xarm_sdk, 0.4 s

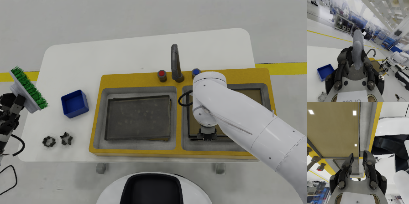R 379 -247 133, 0 -1 -100, -100 1 0, 28. L 400 255 376, 90 -40 17, -43 -77 47, 22. Camera 145 -211 867, 42 17 -89, 4 -98 -17
right.set_servo_cartesian([379.4, -247.0, 132.7, -179.7, -0.7, -90.8])
right.set_gripper_position(211)
left.set_servo_cartesian([399.7, 255.0, 376.1, 70.4, -60.3, 83.0])
left.set_gripper_position(169)

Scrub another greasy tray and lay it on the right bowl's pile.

right.set_servo_cartesian([383.5, -116.9, 122.4, -180.1, 0.1, -88.3])
left.set_servo_cartesian([399.8, 261.5, 377.3, 76.5, -49.9, 71.6])
left.set_gripper_position(0)
